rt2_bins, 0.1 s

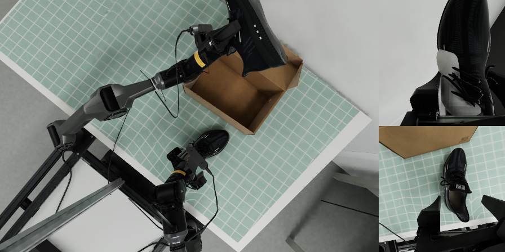R 227 -133 140, 34 -2 -94, -18 -98 -4, 100. L 596 -5 369, 65 -34 68, -66 19 73, 85. Camera 289 -78 861, 5 4 -100, 63 -78 0

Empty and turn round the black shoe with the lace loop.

0 128 128 128 128 128 128 0 128 128 128 128 128 128 140
